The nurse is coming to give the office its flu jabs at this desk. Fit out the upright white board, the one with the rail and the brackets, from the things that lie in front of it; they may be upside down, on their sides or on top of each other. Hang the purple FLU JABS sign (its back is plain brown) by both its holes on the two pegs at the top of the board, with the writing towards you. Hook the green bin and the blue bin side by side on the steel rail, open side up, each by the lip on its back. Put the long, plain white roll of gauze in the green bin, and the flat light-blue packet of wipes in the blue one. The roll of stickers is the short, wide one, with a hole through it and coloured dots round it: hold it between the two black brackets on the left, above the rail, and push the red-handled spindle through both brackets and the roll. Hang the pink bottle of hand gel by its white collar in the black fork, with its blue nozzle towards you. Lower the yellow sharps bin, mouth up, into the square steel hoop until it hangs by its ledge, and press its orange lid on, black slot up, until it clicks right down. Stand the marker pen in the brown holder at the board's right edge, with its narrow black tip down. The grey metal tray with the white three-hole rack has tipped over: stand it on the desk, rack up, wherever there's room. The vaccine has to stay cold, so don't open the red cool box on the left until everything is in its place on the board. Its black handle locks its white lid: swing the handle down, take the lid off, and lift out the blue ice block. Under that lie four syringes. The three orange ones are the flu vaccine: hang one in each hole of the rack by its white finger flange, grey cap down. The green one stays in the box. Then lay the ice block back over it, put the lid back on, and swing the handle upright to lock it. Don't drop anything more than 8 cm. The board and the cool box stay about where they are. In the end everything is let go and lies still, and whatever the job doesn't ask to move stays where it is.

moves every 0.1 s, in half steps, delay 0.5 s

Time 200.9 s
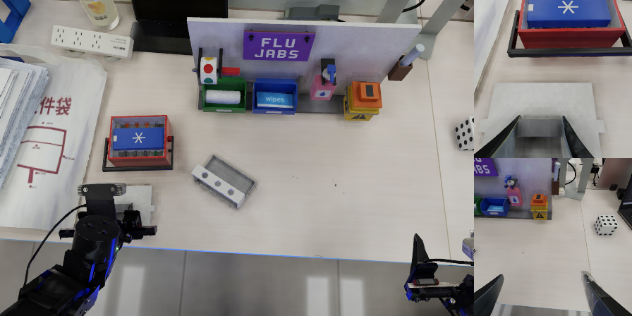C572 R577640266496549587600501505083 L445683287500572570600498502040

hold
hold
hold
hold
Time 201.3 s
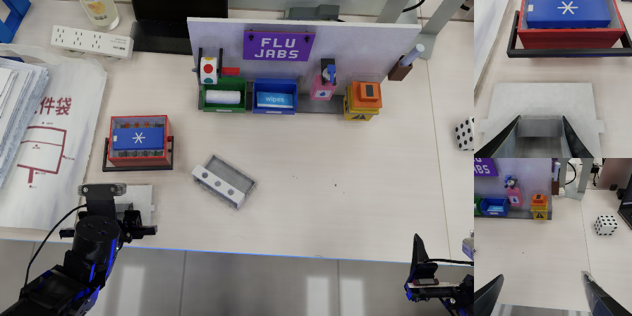C572 R577640266496549587600501505083 L445683287500572570600498502040

L502504500498500500490
L502506500
L502510500
L502512502
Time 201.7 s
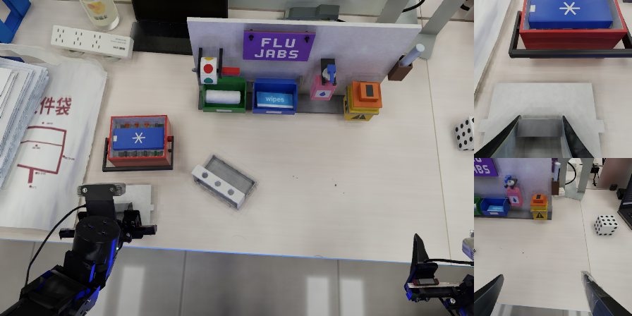C572 R577640266496549587600501505083 L445683287499571570600498503040

L500514500
L500508500
hold
hold
hold
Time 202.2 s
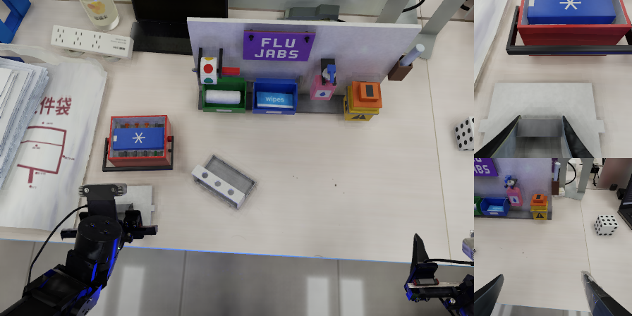C572 R577640266496549587600501505083 L445685287499572569600499503040

hold
L500502500498502500518
L500502500498502500518
L504498496498502500513
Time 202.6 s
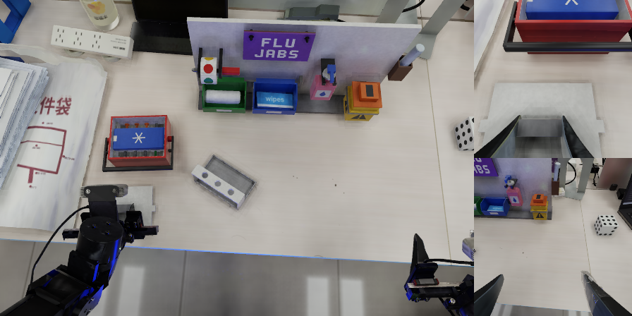C572 R577640266496549587600501505083 L445686287499572570600498503040

L502492492
L501480478
L500470468
L500460462494494498500
L498456458490490495500
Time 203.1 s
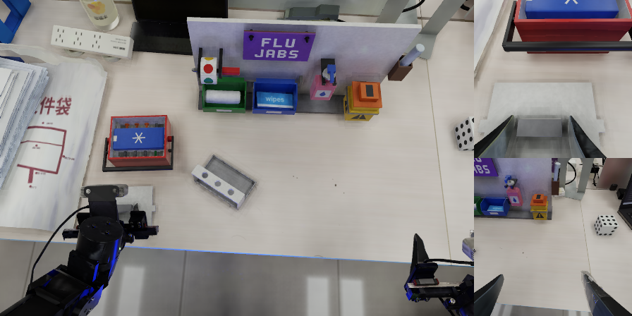C572 R577640266496549587600501505083 L445686287499572569600498503056

L498442474481474485500
L497436490471460476500
L497434522464444466500
L498444540458434460500
